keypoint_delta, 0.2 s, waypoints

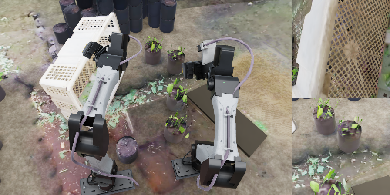R 201 712 636, -18 52 83, 97 -1 22, 94. L -185 738 690, -52 55 66, 71 70 -3, 94. Camera 1084, 0 83 56, 100 0 0

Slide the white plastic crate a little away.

L519518524455485500502449510
